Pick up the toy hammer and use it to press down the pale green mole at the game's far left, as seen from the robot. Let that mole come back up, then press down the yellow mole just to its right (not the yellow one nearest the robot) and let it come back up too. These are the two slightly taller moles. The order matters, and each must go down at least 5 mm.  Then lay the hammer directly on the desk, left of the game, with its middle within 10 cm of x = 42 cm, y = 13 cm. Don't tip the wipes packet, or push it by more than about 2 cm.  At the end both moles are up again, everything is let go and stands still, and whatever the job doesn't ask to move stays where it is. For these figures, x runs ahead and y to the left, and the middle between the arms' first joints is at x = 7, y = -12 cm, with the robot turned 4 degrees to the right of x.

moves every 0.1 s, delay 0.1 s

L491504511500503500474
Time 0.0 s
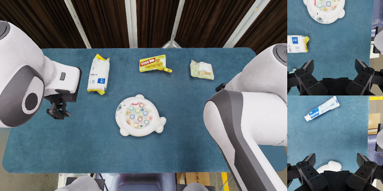C569 R567644286501600497494497400085e559555171 L440639295499600499495499400085e435555178

L483508523500507500474
L474513533500509500477
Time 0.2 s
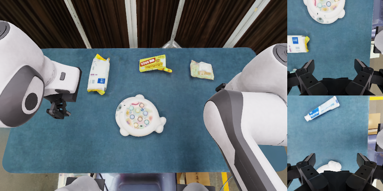C569 R567644286501600497494497400085e559555171 L440639296500600500494500400075e435555178

L467518541499509501492
L464521545498508501500
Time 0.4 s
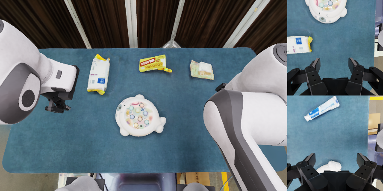C569 R567644286501600497494497400085e559555171 L437639300501600502490502401059e434554181

L471519537497506502500
L471519537497506502500
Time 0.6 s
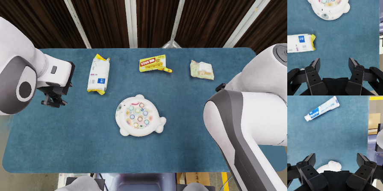C569 R567644286501600497494497400085e559555171 L433641305502600502486502401059e434552186

L470519537497507503500
L467520540498508503500
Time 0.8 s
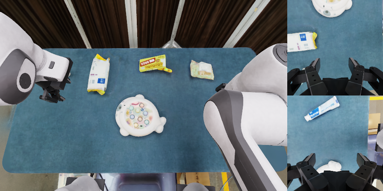C569 R567644286501600497494497400085e559555171 L430644309502600501484501401059e434550193

L472517533498506503500
L471519534498506502500
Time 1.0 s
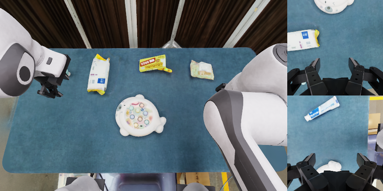C569 R567644286501600497494497400085e559555171 L426646314502600501481501402059e433549198

L470520536498507502500
L467522540499508502500
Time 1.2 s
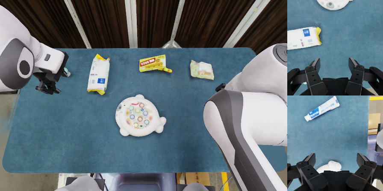C569 R567644286501600497494497400085e559555171 L423648318502600501478501402059e433548204

L472519533498506502500
L471521534498506502500
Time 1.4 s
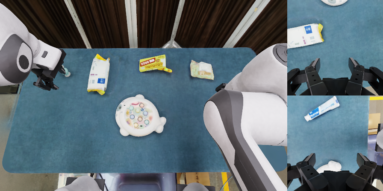C569 R567644286501600497494497400085e559555171 L419650323501600501475502403059e433547210

L471522536498507502500
L469524539499508501500
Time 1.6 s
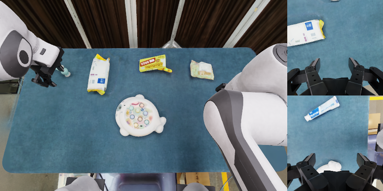C569 R567644286501600497494497400085e559555171 L416652327501600501472501404059e432547215

L475521533499506501500
L475523534499506500500
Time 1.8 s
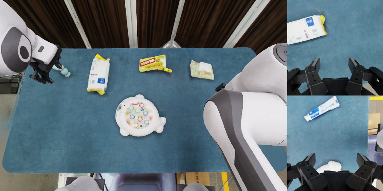C569 R567644286501600497494497400085e559555171 L412654331500600501469501405059e432548221

L476524536499506499500
L474526539499507499500
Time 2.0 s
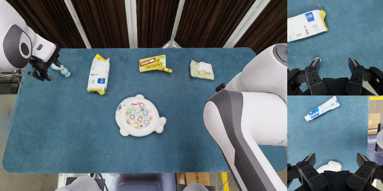C569 R567644286501600497494497400085e559555171 L408657335499600500466500406059e432549227

L478522533499505499500
L477525535499505499500
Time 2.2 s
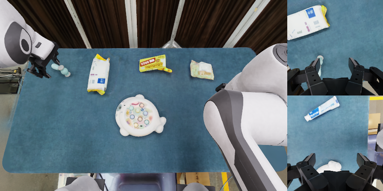C569 R567644286501600497494497400085e559555171 L405659340499600500463500407059e432550232

L476526536500505499500
L474528540500506498500
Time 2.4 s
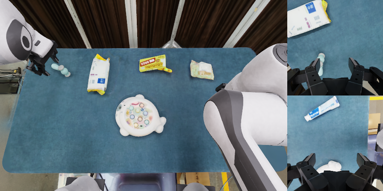C569 R567644286501600497494497400085e559555171 L402662343498600500461499408059e431551238

L478524533500505499500
L477527534499505499500
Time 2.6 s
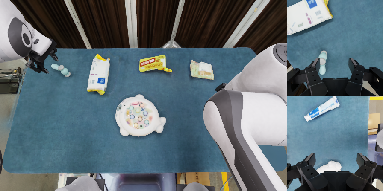C569 R567644286501600497494497400085e559555171 L399664348499600500458500409059e431553243

L476529535500506499500
L474531539500507498500
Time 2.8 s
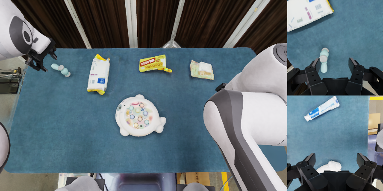C569 R567644286501600497494497400085e559555171 L396667352498600500456499410059e430556248

L479527532500505498500
L479530533500505499500
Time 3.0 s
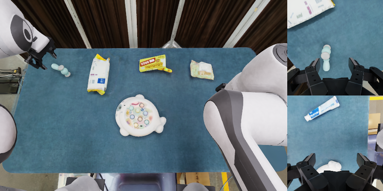C569 R567644286501600497494497400085e559555171 L392670356499600500453499412059e429558253

L481531532500506499500
L483530532500506498500
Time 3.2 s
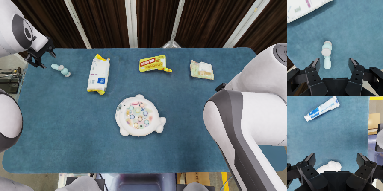C569 R567644286501600497494497400085e559555171 L389674359498600499451499413059e428561258

L484529530501505498500
L488524525501504498500
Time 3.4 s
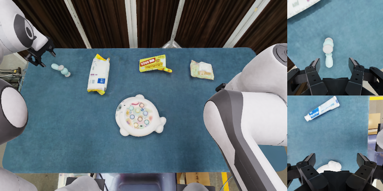C569 R567644286501600497494497400085e559555171 L387677363498600499448498415059e427564262

L491522520501504498500
L495520516501504498500
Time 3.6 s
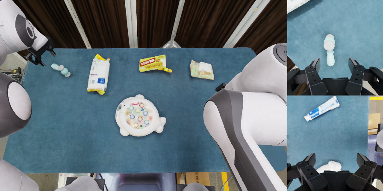C569 R567644286501600497494497400085e559555171 L384680365498600499446498416059e426567265

L496518514501504498500
L497517512501503498500
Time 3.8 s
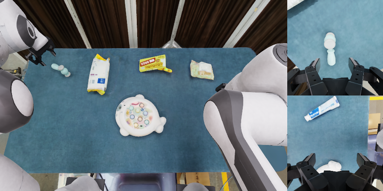C569 R567644286501600497494497400085e559555171 L383682367498600499445498417059e426569267

L497517512501503497500
L497516511501503497500
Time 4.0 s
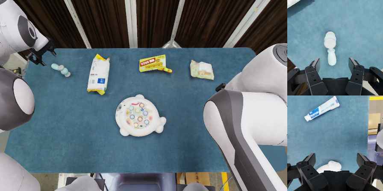C569 R567644286501600497494497400085e559555171 L383684367498600499444498417059e425570268

L497517511501503498500
L497516511501503498500
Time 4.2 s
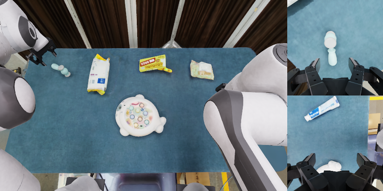C569 R567644286501600497494497400085e559555171 L383685368498600499443498418059e425571269

L498514510501502498500
L499511509
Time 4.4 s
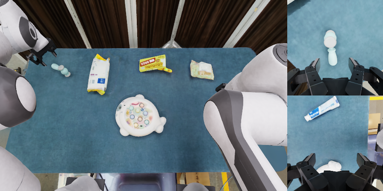C569 R567644286501600497494497400085e559555171 L382686368498600499442498419059e424572270

L500509508
L500508507
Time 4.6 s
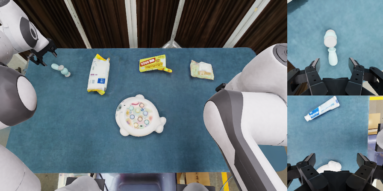C569 R567644286501600497494497400085e559555171 L382687369498600499441498419059e424572270

L501507507
L500507506
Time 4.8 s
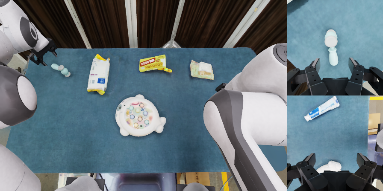C569 R567644286501600497494497400085e559555171 L382687369499600499441499419059e424573270

L499506504
L499503502
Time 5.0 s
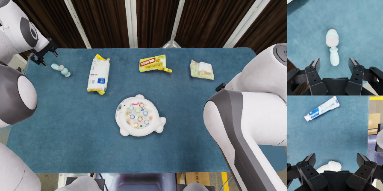C569 R567644286501600497494497400085e559555171 L382688370500600500441500419059e424573271

L500501501
hold
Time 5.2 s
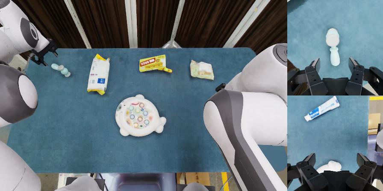C569 R567644286501600497494497400085e559555171 L382689371500600500441500419059e423574272

L501498499
L501498499
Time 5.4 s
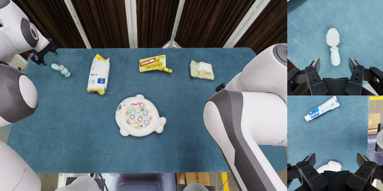C569 R567644286501600497494497400085e559555171 L382689371500600500441500419059e423574272

L501498498
L501498498
L501499498
L501499498
L501499498
L501499498
L500511498500498500500
L498523499500496500500
L497536499500495500500
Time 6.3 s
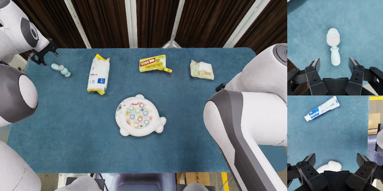C569 R567644286501600497494497400085e559555171 L382689371500600500441500419059e423574272

L496543500500494500500
L496541501500494501500
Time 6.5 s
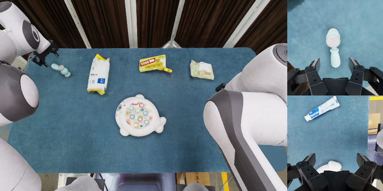C569 R567644286501600497494497400085e559555171 L382693371501600500442501418059e423576273

L497536501500494501500
L498529502500494500500
